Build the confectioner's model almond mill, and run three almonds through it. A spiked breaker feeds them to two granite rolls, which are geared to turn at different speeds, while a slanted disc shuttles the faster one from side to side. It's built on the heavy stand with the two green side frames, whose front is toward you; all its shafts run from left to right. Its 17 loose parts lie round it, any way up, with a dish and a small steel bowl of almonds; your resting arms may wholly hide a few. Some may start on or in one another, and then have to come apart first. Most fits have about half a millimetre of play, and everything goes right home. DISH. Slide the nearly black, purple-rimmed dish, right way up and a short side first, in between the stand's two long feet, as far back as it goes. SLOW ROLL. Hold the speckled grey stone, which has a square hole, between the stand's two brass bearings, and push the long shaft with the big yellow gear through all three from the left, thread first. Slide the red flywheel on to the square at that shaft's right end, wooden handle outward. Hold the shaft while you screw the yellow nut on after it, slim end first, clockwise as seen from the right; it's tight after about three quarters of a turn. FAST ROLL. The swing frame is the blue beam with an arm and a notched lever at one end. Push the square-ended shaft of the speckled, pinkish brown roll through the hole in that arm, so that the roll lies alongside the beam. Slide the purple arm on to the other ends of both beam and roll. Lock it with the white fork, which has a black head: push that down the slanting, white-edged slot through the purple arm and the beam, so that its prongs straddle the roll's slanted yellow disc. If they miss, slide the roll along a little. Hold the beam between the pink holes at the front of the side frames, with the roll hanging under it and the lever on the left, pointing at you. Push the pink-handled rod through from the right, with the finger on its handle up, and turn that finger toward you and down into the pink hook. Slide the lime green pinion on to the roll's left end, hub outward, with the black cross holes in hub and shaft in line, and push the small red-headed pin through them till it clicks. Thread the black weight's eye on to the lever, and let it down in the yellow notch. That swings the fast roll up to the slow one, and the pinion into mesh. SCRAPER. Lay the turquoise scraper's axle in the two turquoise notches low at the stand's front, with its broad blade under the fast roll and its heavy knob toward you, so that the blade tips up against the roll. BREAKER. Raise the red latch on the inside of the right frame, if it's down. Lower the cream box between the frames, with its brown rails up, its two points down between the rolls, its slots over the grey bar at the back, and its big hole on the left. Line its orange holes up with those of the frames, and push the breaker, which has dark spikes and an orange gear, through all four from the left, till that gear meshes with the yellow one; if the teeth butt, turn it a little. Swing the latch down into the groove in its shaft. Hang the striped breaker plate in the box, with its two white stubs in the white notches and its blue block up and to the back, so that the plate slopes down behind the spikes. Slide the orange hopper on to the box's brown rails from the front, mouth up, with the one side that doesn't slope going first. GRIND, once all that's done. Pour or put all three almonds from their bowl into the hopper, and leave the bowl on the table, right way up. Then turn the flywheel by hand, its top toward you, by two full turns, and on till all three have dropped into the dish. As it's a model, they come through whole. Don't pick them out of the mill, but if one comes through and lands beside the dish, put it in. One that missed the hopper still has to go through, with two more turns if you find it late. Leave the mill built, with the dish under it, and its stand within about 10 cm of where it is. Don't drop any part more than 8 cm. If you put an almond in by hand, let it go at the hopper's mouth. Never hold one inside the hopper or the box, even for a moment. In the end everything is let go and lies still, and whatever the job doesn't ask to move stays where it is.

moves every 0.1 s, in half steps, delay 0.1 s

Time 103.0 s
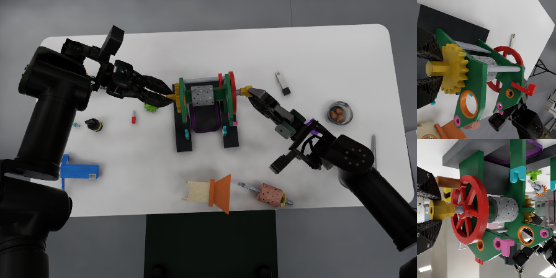C580 R522686319426502567499400501029e600638210 L470687313583552481508456411022e419623244

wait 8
R494500499
R492500499
R490500499
R488500499
R486500499
R486498497
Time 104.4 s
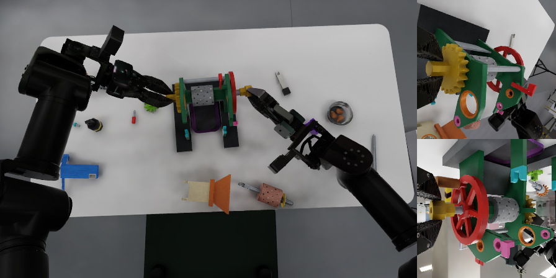C580 R522686319427501568499400501029e600638210 L470687313583552481508456411022e419623244

R488498497
R488500497
R488500497
R488500497
R488500497
R488500497
R488500497
R488500497
R488500497
R488500497
R488500497
R488500497
R488500497
R488500497
R488500497
R488500497
R488500497
R492500497
R496500498500500500490
R500502498
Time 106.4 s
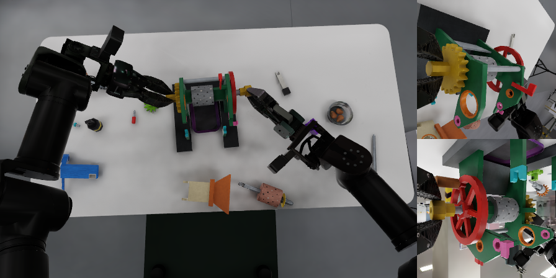C580 R522686319427501568499400501029e600639210 L470687313583552481508456411022e419623244

R504502498500502502490
R504502498
R502502498
R500502498
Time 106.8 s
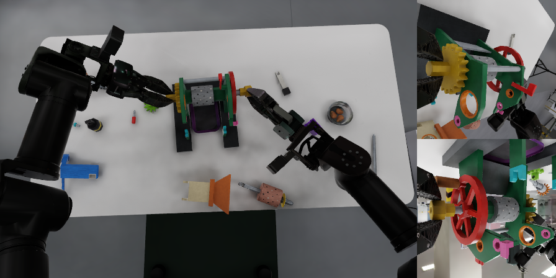C580 R522686319427501569500400501029e600639210 L470687313583552481508456411022e419623244

R498502496
R496502498
R494502497
R492502497
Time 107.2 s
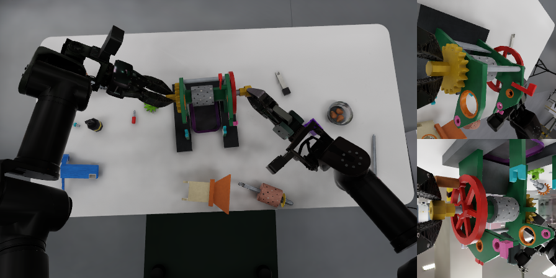C580 R522686319428501569500400500029e600639209 L470687313583552481508456411022e419623244

R492502499
R494502497
R494500497
R494500497
R494502497
R494502497
R494502497
R494502497
R494502497
R494502497
R494502497
R494502497
R494502497
R494502497
R494502497
R494502497
R494502497
R494502497
R498502498500506500490
R504502498500512500490
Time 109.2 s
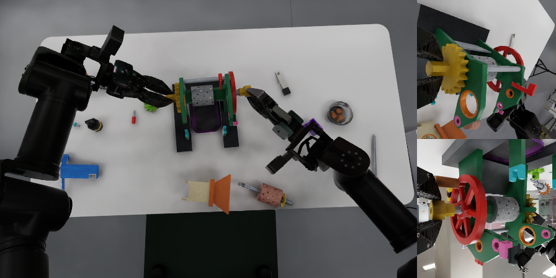C580 R522686319430500571500400500029e599640209 L470687313583552481508456411022e419623244

R502502498510508501490
R502500498520502502490
R500502500520502502490
R500502500518500500490
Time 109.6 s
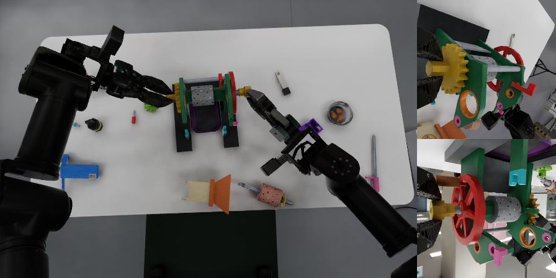C580 R522686319432490573501401487029e597642207 L470687313583552481508456411022e419623244

R498502500502500500490
R498502500486500499490
R500502498480500498490
R500502498478500498490
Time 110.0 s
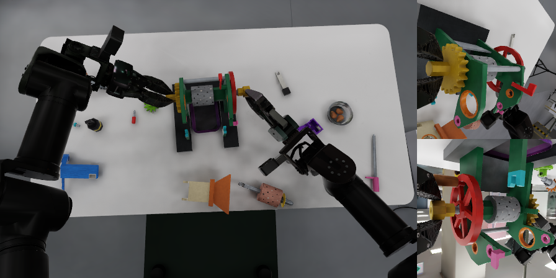C580 R521686319432497573501400496029e598642207 L470687313583552481508456411022e419623244

R500502498486500497490
hold
hold
hold
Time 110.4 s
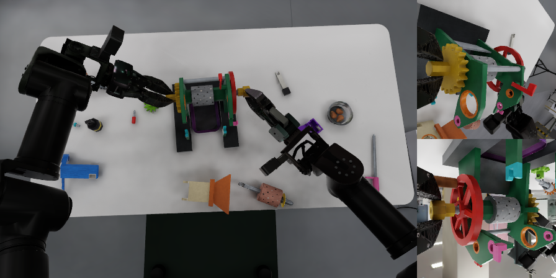C580 R521686319432500573499400500029e600640206 L470687313583552481508456411022e417623243

hold
R500502500494500499490 L502500498506500501490
R500502500488500499490 L502500498512500499490
R498502500478500498490 L502500498520502500490
R498502500472500497490 L500500498526500501490
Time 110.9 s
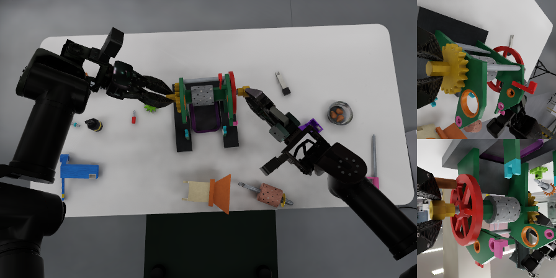C580 R521686319432510573499401512029e602638206 L470687313583555487508466406022e411626239

R498500500470500497490 L502500498532500501490
R498500500468500495490 L502500498534500501490
R498500500468500495490 L500500498534500501490
R498500500468500497490 L500500498536500504490
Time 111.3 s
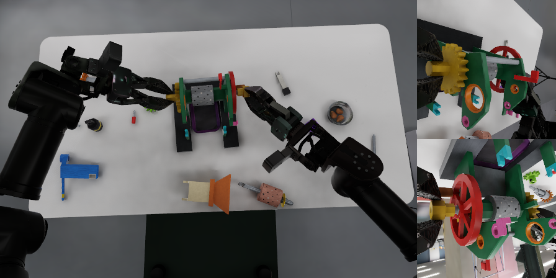C580 R521687319433529568497407536029e605635206 L470687313582558501508489401022e402630230

R498500500468498497490 L500500498536500504490
R498500500468498497490 L500500498534502501490
R498500500468500497490 L500500500534502501490
R498500500468500497490 L500502500534500503490
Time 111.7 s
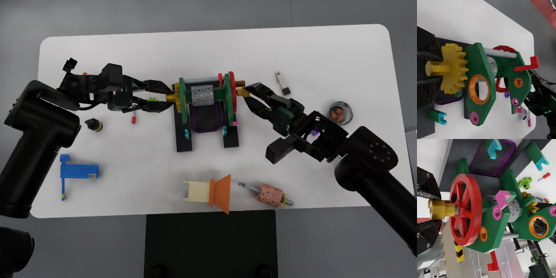C580 R520687318433546559495419558029e606632209 L470687313581558514507515401022e395633222

R498500500468500497490 L500502498534498503490
R498500502468500497490 L500500498534498501490
R498500502468500497490 L500500498534500501490
R498500500468500497490 L500502498534500503490
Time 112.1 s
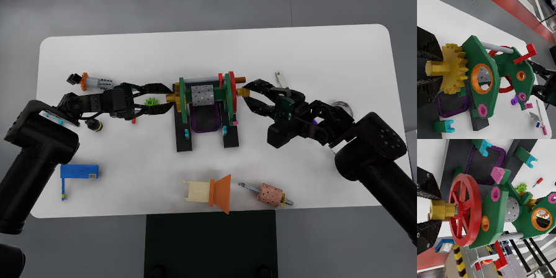C580 R520687318435560546494435576029e604631214 L470686314579554529507539408022e391635215

R498500502468500497490 L500502498532500503490
R498500502468498497490 L500500498532500501490
R498500502468500497490 L498500498534500501490
R498500502468500497490 L498502498534500503490
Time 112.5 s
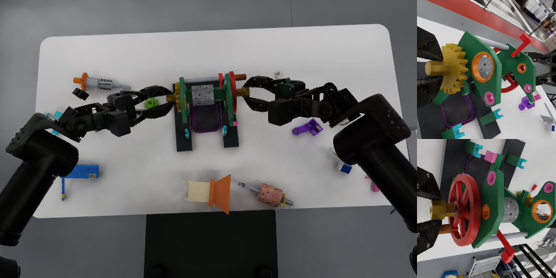C580 R520687318436571530493456589029e600630222 L470686314578546542506561421022e389636211

R498500502468500497490 L498502498532500503490
R498500502466500497490e462498542 L498500498532500501490
R496498502466500497490e457496544 L498500498532500501490
R496500502466500499490 L498500498532500503490
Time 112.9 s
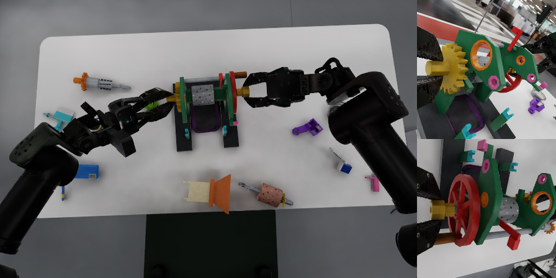C580 R520687317438577511492480598029e593628230 L470686314578536552505579439022e388637207

R498500502470500499490 L498500498530500503490
R498500502472500497490 L498500498526500501490
R498500502478500498490 L498502498520500500490
R498500502484500498490 L498502498514500501490
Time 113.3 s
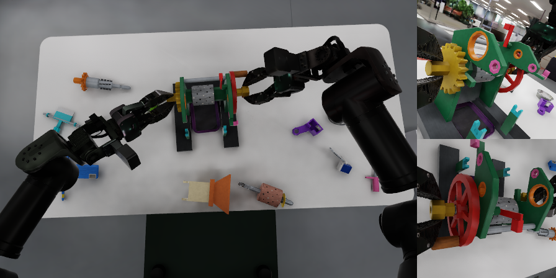C580 R520687317438579497491497600029e587626236 L470686314577528557504588453022e389638206

R498500502492502499490 L498500500508500501490
hold
hold
hold
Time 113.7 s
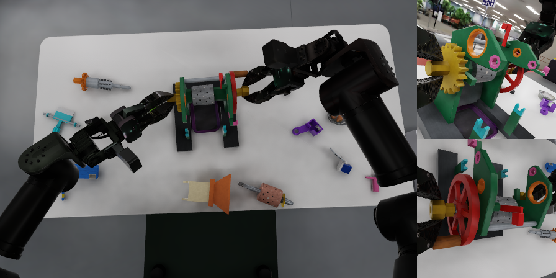C580 R520688317439579495492500600029e585625239 L470686314577526558503590456022e389639206

hold
R498500502502500500514
R500500502500500500509
R500500500500500500506
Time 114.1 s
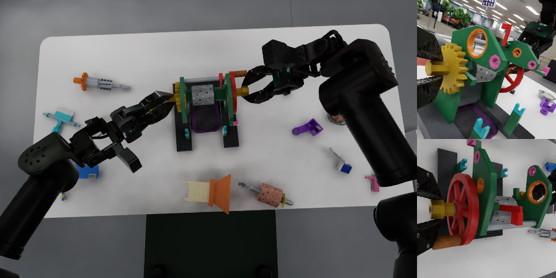C580 R519688317439579494492501600036e585625239 L470686314577526558503590456022e389639206

hold
R502498502
R504498502
R504498502
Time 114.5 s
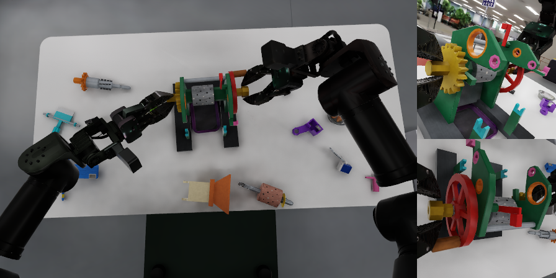C580 R520687317438579495492500600036e585625238 L470686314577526558503590456022e389639206

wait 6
R518500502
R532502501
R534502501
R522502498508498501500 L500500500494500499490
R518502498514498503500 L500500500490500499490
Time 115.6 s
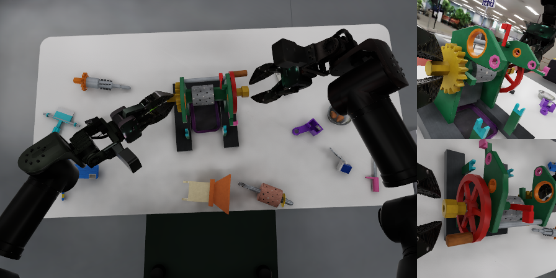C580 R526687319438579498492496600036e588625237 L470686314577526558504589454022e389639206

R517506494514498503500 L500498500492500499490
R509506493518498504500 L500498500486500499490
R503504492525496507500 L500498498478500500490
R501506490520496506500 L500498498470500499490
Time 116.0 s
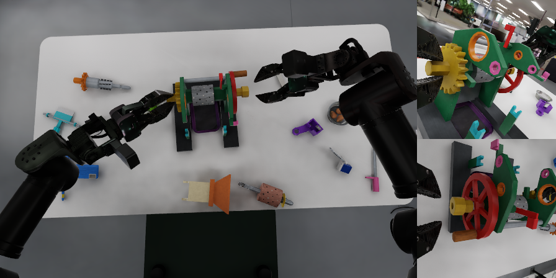C580 R528687319435575511492479597036e594627231 L470686314577534554505581441022e389638207

R499510488510498503500 L500500498464500498490
R495506491510498503500 L500500498464502498490
R495504491510498503500 L500498498464502498490
R495506491516498504500 L502500498462500498490
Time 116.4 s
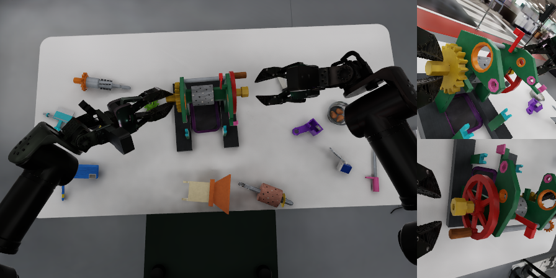C580 R528686319434572518492469595036e598629225 L470686314578546542507561421022e389636210

R493504493522496504500 L504500498462500496490
R493508487526496505500 L504500498462502496490
R491508489531498507500 L504500498462502498490
R491510485531496507500 L504500498462502498490
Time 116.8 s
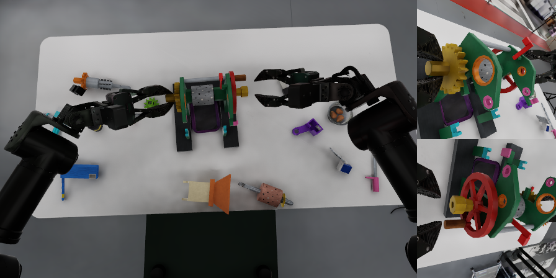C580 R527686320430564533493448585036e601630219 L470686314579554528508537407022e391635216

R489510485531496507500 L504500498462502496490
R493508489527498507500 L504500498462500496490
R495512485522496506500 L504500498462500498490
R497510490516496506500 L504500498460502498490
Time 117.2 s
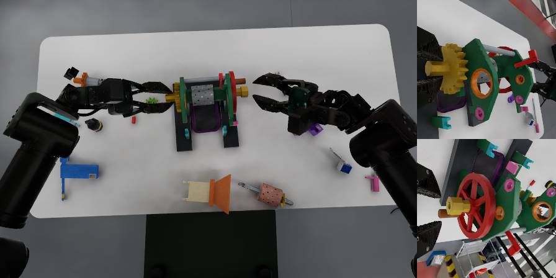C580 R526686319427552544495431572036e604632214 L470686314581558512509509401022e396633223

R499510492510498503500 L504500498460502498490
R497506494 L502500498462500496490
R497506494 L504498498462500496490
R496506496 L504500496460502498490
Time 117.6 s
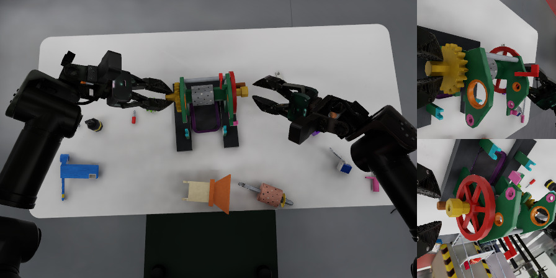C580 R526686319426550546495428570036e604633213 L470686313582557498509485402022e403630232

R496506496 L502500498460502498490
R496504496 L502498498468500497490
R496502496 L502500498474500497490
R496502496 L502500496478500498490
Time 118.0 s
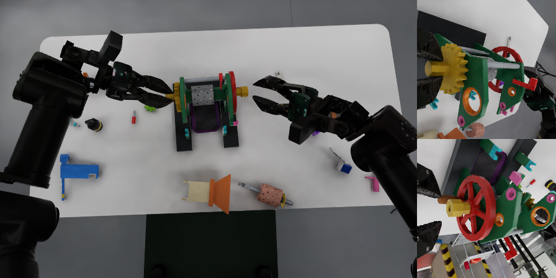C580 R526686319426550546495428570036e604633213 L470686313583553485508462408022e413625241

R496502496 L502500498482500500490
R498502498 L502500496490502501490
hold
L502500496
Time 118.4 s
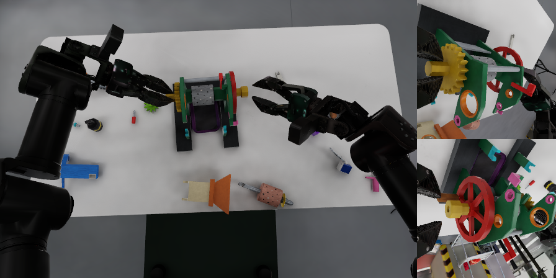C580 R526687318426550545495429570036e604633213 L470686313583552481508456411022e420622245

L502500496
L502500496
L502500496
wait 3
R488502499498500500500
R480502498496500502500
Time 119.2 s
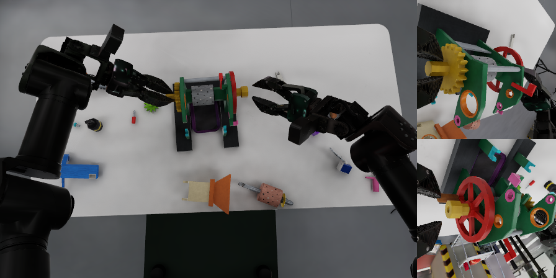C580 R525687318426550545495430571036e603633213 L470686313583552481508456411022e420622245

R476498498
R486498501498498500500
R486498501
R486496503
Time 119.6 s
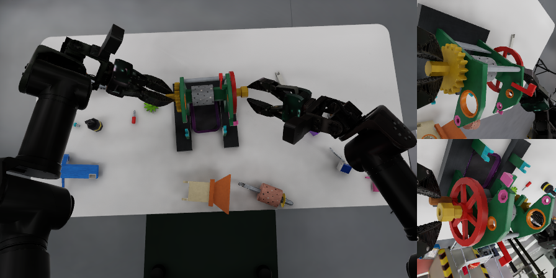C580 R521688318426551543494431572036e602634214 L470686313583552481508456411022e420622245

R484498500
R484498500
R490498501500500500480
R496496502500500500480
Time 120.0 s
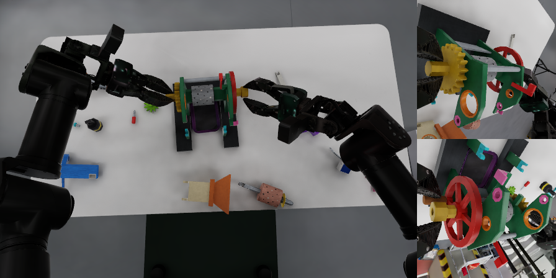C580 R519687318425551543495431572030e601634214 L470686313583553481508456411022e420622245

R500498502502500500485
R500500500500500500488
R500500500500500500488
R500500500500500500488
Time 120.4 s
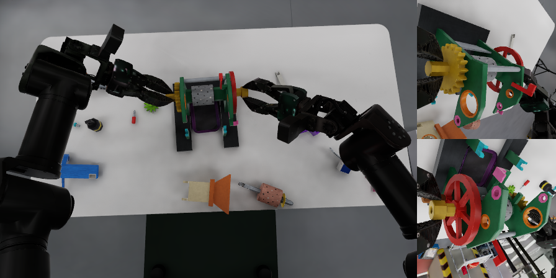C580 R519687318425551543495431572029e601634215 L470686313583553481508456411022e418623244

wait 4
R500500500494500497490 L502500498506500499490
R500500500488500497490 L502500498512500499490
R498500500480500498490 L502500498520500500490
R496502500474500497490 L500500498526500501490
R494500499472500497490 L498500498530500501490
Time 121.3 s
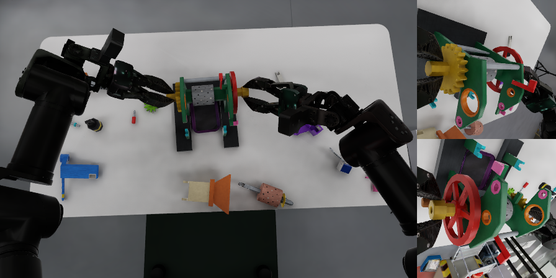C580 R520687318427558536493442581029e600633217 L471686313582555488508468406022e411626239

R494500499472500497490 L498500498532500501490
R494500499470500499490 L498500498534500503490
R494500499470500499490 L498500498534500503490
R496500502474500497490 L498500498532500501490
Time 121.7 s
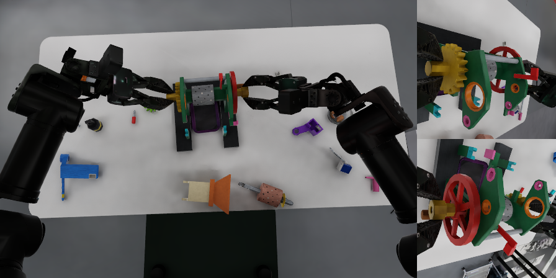C580 R519687318428566521493463593029e596632224 L470686314581558503508494400022e401631229

R496500502474500497490 L498500498532500501490
R496500502480500500490 L498500498526500503490
R496500502488500499490 L498500498520500502490
R496500500490500499490 L498500498516500500490
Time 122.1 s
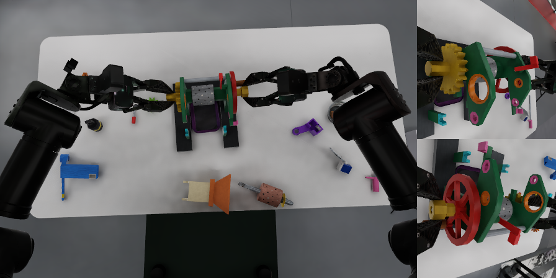C580 R519687317429569512492475597029e593631228 L470686314581558513508512401022e396633223

R496500500490500501490 L498500498514500499490
R496500500488500501490 L498500498512500501490
R496500502488500499490 L498500498512500501490
R496500502490500499490 L498500500512500501490
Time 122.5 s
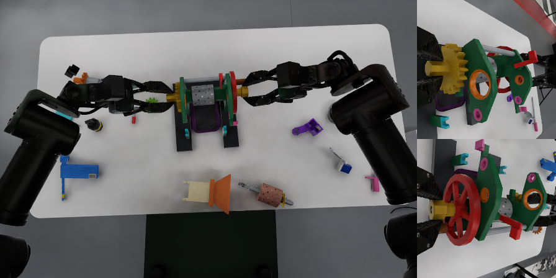C580 R519687317429570506492483598029e591630231 L470686314580557518508520402022e394634220

R496500500490500499490 L498500500512500501490
R496500500488500499490 L498500498514500501490
R496500500488500501490 L498500498514500501490
R496500500490500501490 L498500500512500501490
